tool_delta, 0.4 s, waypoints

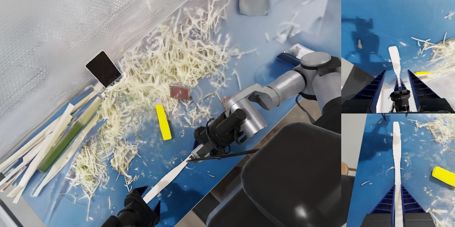R 81 963 25, -45 79 -41, -68 0 74, 17. L -73 928 -119, 27 89 38, -64 -13 76, 63. Camera 979, -1 98 17, 100 1 0

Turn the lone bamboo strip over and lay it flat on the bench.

R561532461516501518483 L513515435454479532501
